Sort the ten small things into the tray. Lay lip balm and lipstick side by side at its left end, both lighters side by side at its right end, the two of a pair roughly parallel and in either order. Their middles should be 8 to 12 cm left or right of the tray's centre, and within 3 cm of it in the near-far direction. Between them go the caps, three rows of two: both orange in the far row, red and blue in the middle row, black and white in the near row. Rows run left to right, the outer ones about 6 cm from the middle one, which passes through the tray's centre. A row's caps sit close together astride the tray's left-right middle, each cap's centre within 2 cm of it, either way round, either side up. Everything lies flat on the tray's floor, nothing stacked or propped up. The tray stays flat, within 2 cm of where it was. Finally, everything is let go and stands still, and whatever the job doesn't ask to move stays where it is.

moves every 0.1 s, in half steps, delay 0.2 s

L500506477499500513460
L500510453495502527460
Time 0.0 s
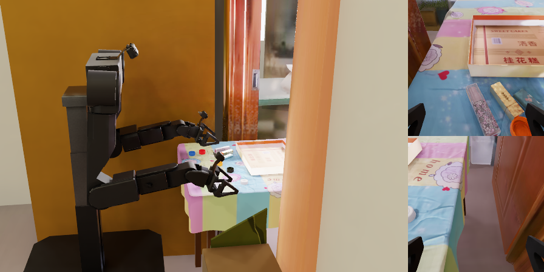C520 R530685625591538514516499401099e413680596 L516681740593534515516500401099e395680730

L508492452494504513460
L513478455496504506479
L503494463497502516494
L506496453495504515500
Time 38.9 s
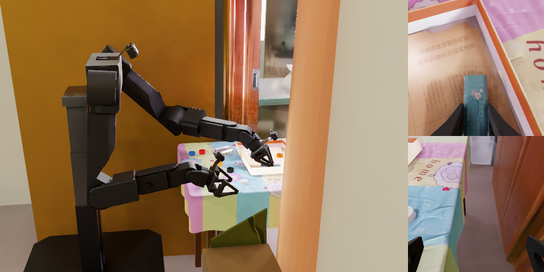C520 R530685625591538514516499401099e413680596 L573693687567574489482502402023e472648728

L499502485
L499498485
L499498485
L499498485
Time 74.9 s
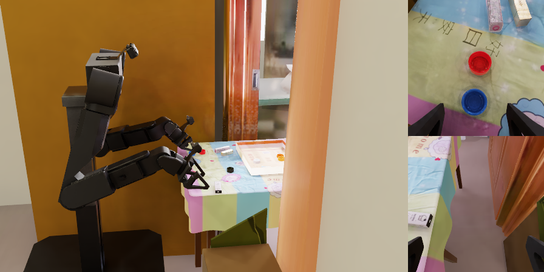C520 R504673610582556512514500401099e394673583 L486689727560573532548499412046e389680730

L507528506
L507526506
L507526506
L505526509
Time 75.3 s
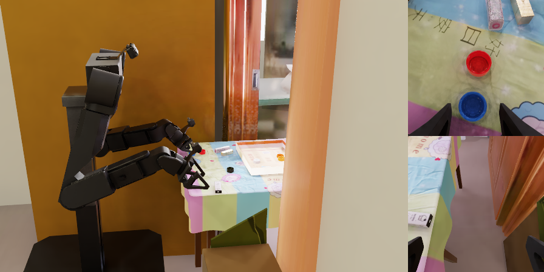C520 R504673610582556512514500401099e394673583 L487692727560574532548499412047e389680730

L505520507
L502514506
L502510506
L502510506
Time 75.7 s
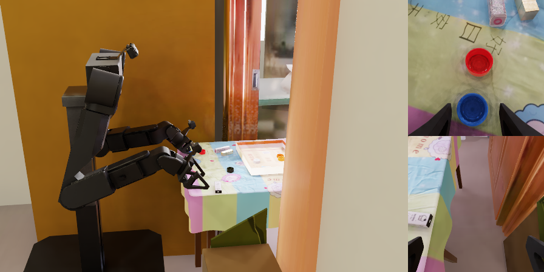C520 R504673610582556512514500401099e394673583 L487694727559574532548499412047e389680730

L502510506
L502510506
L503506503
L504502505
L503500503
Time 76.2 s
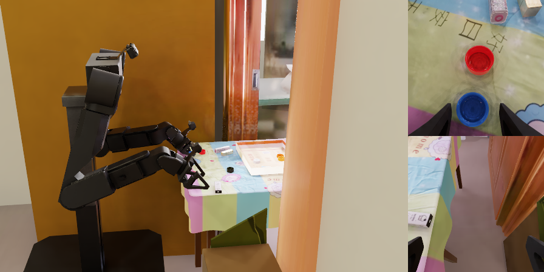C520 R504673610582556512514500401099e394673583 L487695727558575532548500412047e389679730

hold
hold
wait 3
L500498500502500499473
L500498500502500499473
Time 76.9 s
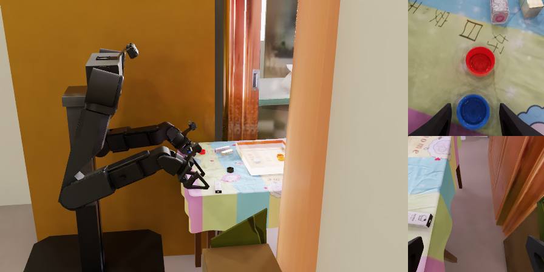C520 R504673610582556512514500401099e394673583 L488696728558575532548500412047e389679730

L500500500500502500485
L500500500500502500493
L500500500500500500493
L501500497500500500493
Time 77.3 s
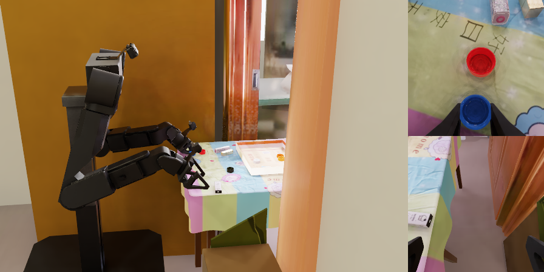C520 R504673610582556512514500401099e394673583 L488695728559574532548500412028e389679730

L495484493
L490470491
L523450481499502496490
L558434472498506494490
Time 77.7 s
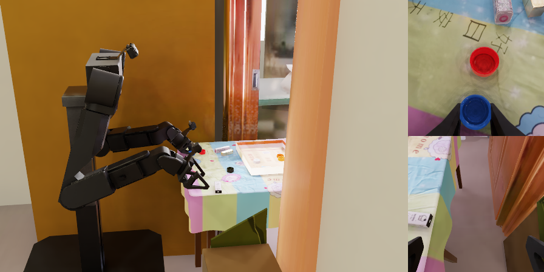C520 R504673610582556512514500401099e394673583 L486695729557575533549502413028e392680731

L584440466497506493504
L581458470497504493500
L562486472498504501490e563504468
L562494472499504503490e561502469
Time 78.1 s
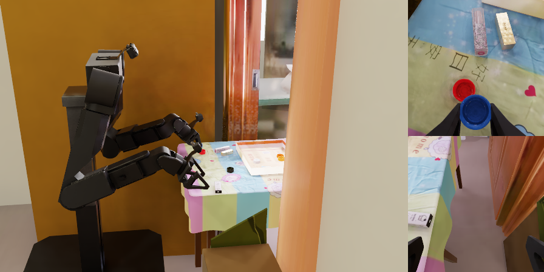C520 R504673610582556512514500401099e394673583 L499683725561573532546500411028e404681729

L569492474496502501490
L570490480498504501504
L567494479
L568498477496504501490
